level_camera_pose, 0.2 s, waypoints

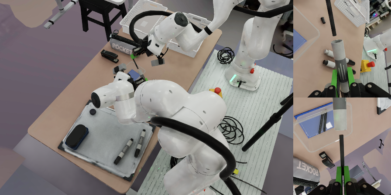R -65 949 844, -62 78 9, -65 -44 -62, 5. L -12 1019 730, 58 51 64, 68 -73 -3, 19. Camera 1151, 0 85 53, 100 0 0
R484737461438578509435456438005 L497755432558551564568427497019

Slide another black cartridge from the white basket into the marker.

R484738460438578509435456438000 L497755432558551564568427497000
